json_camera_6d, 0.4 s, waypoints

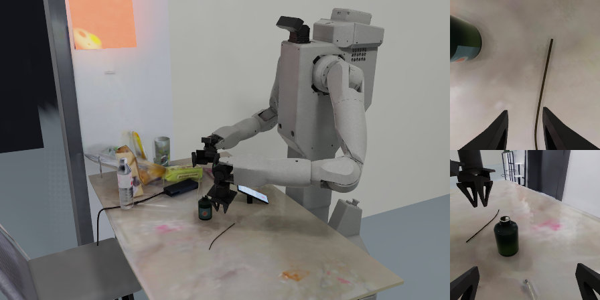R -100 74 2026, -16 50 -85, -99 -5 16, 87. L -13 238 1759, -3 79 61, 91 27 -32, 31. Camera 926, 0 -94 -34
{"right": {"position": [-0.100, 0.074, 2.026], "rotation": [-0.032, -0.867, -0.498, -0.986, -0.054, 0.159], "gripper": 0.087}, "left": {"position": [-0.013, 0.238, 1.759], "rotation": [0.416, -0.544, 0.729, 0.909, 0.272, -0.316], "gripper": 0.031}}

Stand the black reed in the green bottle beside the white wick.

{"right": {"position": [-0.100, 0.074, 2.026], "rotation": [-0.032, -0.867, -0.498, -0.986, -0.054, 0.159], "gripper": 0.088}, "left": {"position": [-0.010, 0.262, 1.749], "rotation": [0.532, -0.292, 0.795, 0.847, 0.186, -0.499], "gripper": 0.035}}
